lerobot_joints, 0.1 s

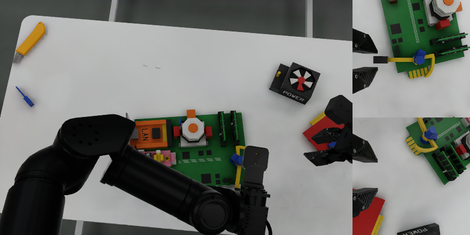R joints -49 -62 72 -93 -34 36 43, 425 -283 88, 7 41 -91, 90 -42 -12, 45. L joints -67 8 -114 -107 135 -19 78, 279 -99 103, 25 -2 -97, -6 -100 0, 24. Camera 128 38 1158, 31 3 -95, 10 -99 0
{"right_j1.pos": -48.6, "right_j2.pos": -62.3, "right_j3.pos": 72.0, "right_j4.pos": -92.5, "right_j5.pos": -33.7, "right_j6.pos": 35.7, "right_j7.pos": 43.0, "right_grip.pos": 44, "left_j1.pos": -67.3, "left_j2.pos": 7.9, "left_j3.pos": -114.5, "left_j4.pos": -106.7, "left_j5.pos": 135.2, "left_j6.pos": -19.1, "left_j7.pos": 78.5, "left_grip.pos": 23}

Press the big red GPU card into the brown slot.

{"right_j1.pos": -50.5, "right_j2.pos": -60.0, "right_j3.pos": 70.2, "right_j4.pos": -93.5, "right_j5.pos": -33.2, "right_j6.pos": 47.7, "right_j7.pos": 41.3, "right_grip.pos": 44, "left_j1.pos": -67.3, "left_j2.pos": 7.9, "left_j3.pos": -114.5, "left_j4.pos": -106.7, "left_j5.pos": 135.2, "left_j6.pos": -19.1, "left_j7.pos": 78.5, "left_grip.pos": 23}
